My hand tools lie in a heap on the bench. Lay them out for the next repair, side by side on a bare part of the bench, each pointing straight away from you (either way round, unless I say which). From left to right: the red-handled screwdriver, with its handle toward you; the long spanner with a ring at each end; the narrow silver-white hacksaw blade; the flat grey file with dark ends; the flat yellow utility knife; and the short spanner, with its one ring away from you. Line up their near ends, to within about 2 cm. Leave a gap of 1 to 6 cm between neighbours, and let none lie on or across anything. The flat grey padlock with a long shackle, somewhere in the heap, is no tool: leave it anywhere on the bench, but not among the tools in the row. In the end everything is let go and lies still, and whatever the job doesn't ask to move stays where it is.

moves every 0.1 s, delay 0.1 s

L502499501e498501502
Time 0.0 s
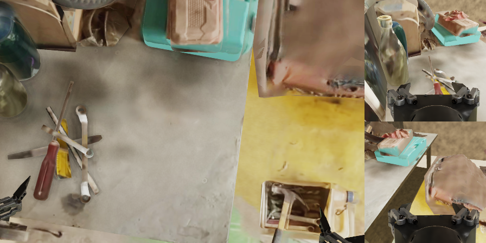C575 R579757275490558581599499513090e557715130 L417754295532556576592499461090e397709147

L509496505501503500500e492502506
L519490510502508500500e484505514
L528485515504512500500e476507522
L535481517505514501500e470507529
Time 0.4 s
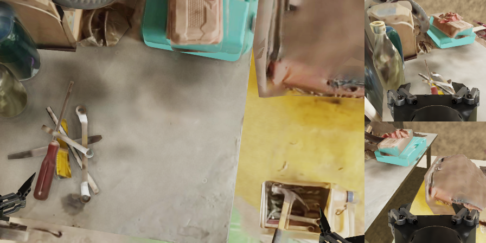C575 R579757275490558581599499513090e557715130 L424751298539554574588501453090e391710153

L541478517505517502500e464505536
L547475515506520503500e460503544
L549474513506522505500e458500551
L551474508506523506500e457494557
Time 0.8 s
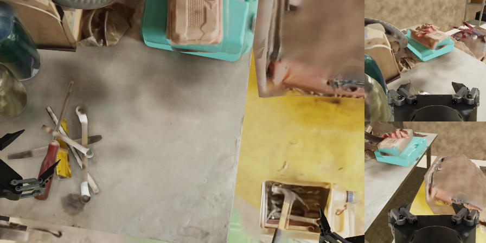C575 R579757275490558581599499513090e557715130 L441742305555552566572510432090e375710169

L549474503506524508500e458487562
L546477497506525510500e460479565
L540481494506525513500e464470567
L533485491505524515500e468461567
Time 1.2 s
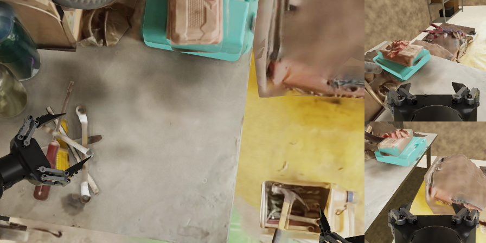C575 R579757275490558581599499513090e557715130 L459733305567556548543524413090e360702193

L524489489505522517500e474452564
L514493488505520519500e480443559
L505496488504519521500e487437553
L495498490504516522500e494432547
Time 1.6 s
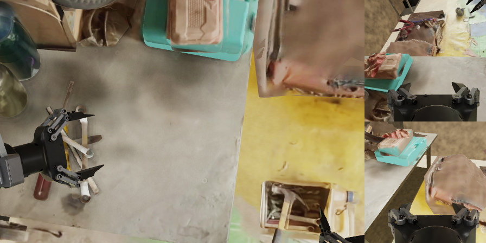C575 R579757275490558581599499513090e557715130 L466730300562571532507536407090e351681216

L486499494504513523500e500429537
L481499495503511523500e507429530
L473497499503508523500e511427520
L468495502504506522500e515431510
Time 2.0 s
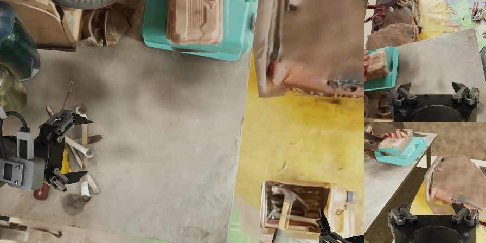C575 R579757275490558581599499513090e557715130 L458729298541587527480537409090e352653229

L467493503504504520500e518439503
L467492503503502519500e519445499
L468491503502501517500e520452496
L472490503502500514500e518460493
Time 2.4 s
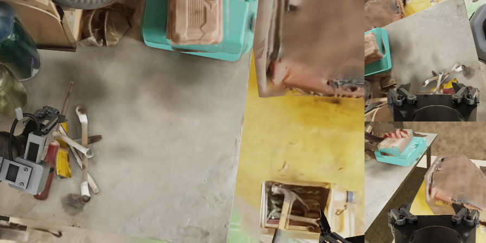C575 R579757275490558581599499513090e557715130 L445726299517594529467534412090e358631230

L476490503502499511500e515469492
L482492502502499508500e511478493
L489496501501499505500e507488496
L496499500e503495499
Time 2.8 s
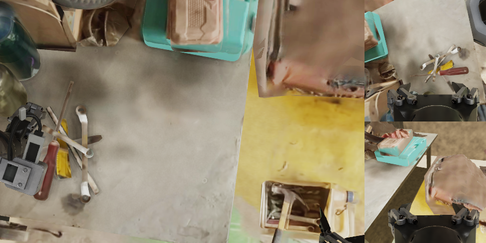C575 R579757275490558581599499513090e557715130 L438723300506595532464532412090e363621228

hold
hold
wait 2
L499500501e499501499
L497499506503501501500e500500500
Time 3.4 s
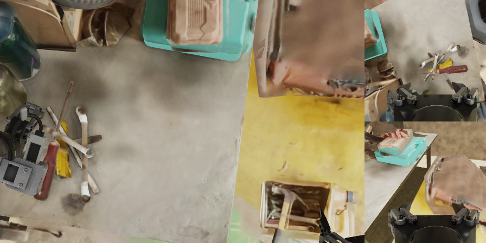C575 R579757275490558581599499513090e557715130 L438723300505595531464531412090e364620228

L496497515506502502500e502498501
L495496521507504504500e504495503
L493494527509506505500e506493505
L493491534511507506500e507492505
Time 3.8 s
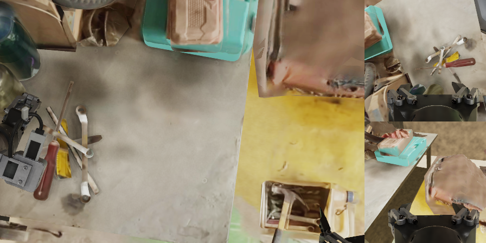C575 R579757275490558581599499513090e557715130 L435721308502591541457538418090e365618229

L492489537513508508500e508491507
L495486541514510509500e510490508
L498484543515512509500e511489509
L501481545516514510500e512489510
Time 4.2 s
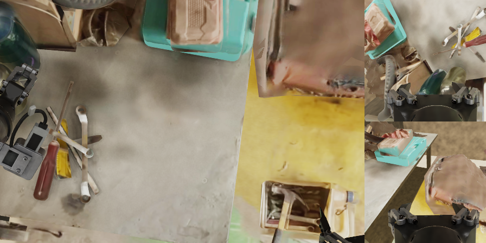C575 R579757275490558581599499513090e557715130 L433715326499580559441548434090e369614232

L505480543516516511500e513488511
L511479541516518512500e515488513
L516480539515520513500e517488515
L523482535514522514500e518488516
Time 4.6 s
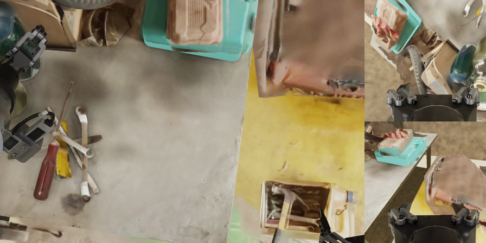C575 R579757275490558581599499513090e557715130 L438705343504564577419548465090e375609237

L529485529514523515500e519489517
L536490522513526516500e520490518
L542496515511528516500e521490518
L543504508509529517500e522491518
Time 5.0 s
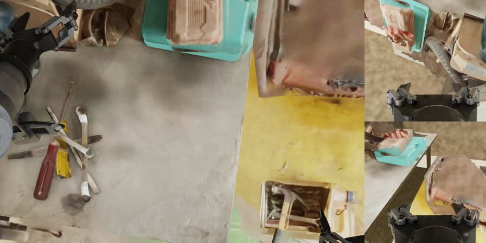C575 R579757275490558581599499513090e557715130 L453699353522551583405530507090e383605244

L544512499507530518500e523492519
L543520491505531519500e523493519
L540528483504531519500e524495520
L534536477502531519500e524496520
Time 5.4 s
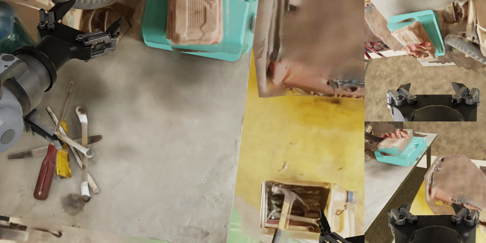C575 R579757275490558581599499513090e557715130 L472705350545552572414503551090e392602251

L527543470500531520500e524498520
L518547467499530521500e524499519
L510551464498529522500e525500519
L501552463497529522500e525501519
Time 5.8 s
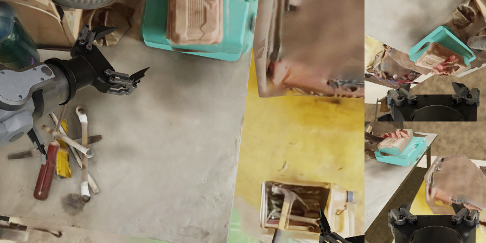C575 R579757275490558581599499513090e557715130 L482723337555568549448482584090e401601259

L492551462496528522500e524502518
L482549464495525522500e523503517
L476546467495524522500e522504516
L470542471495523521500e522505515
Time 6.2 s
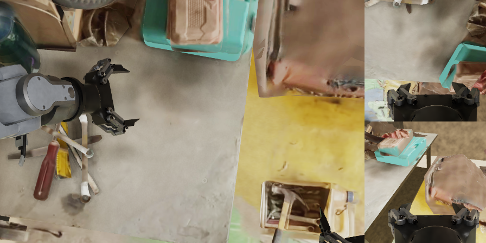C575 R579757275490558581599499513090e557715130 L477743321545586523491479597090e411602266

L466537475496521520500e521505514
L463533479496519519500e519505513
L463528483496517518500e518506512
L464522488497515517500e516506510
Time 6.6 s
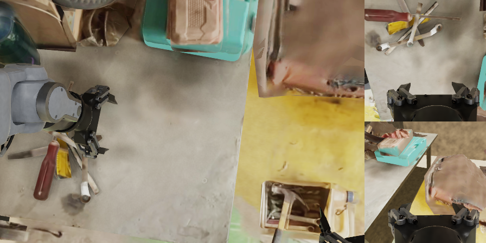C575 R579757275490558581599499513090e557715130 L464756311524597507525487596090e418604271

L467517491497514516500e514505509
L470514493498512514500e512505508
L475511497499509511500e510504506
L480507497498507508500e508503505
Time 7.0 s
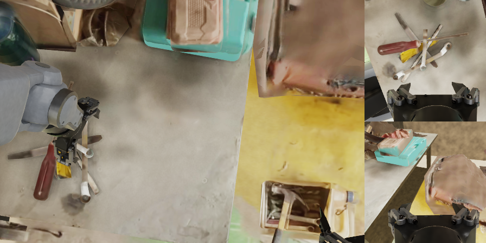C575 R579757275490558581599499513090e557715130 L452762308506600501543497590090e423606275

L484505499499505506500e506502503
L490503500500503504500e504501502
L494502500e502501501
L497500500
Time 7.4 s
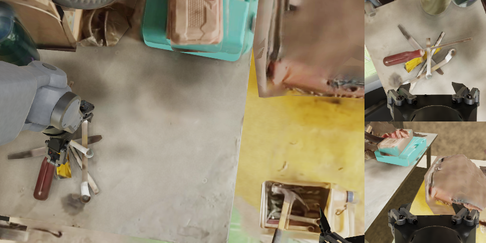C575 R579757275490558581599499513090e557715130 L448764308500600500547500588090e425607276

L498500500
L498500500
L498500501
L498500500
L498500500
L498500500
L498500500
L498500500
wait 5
L494508504502500504460
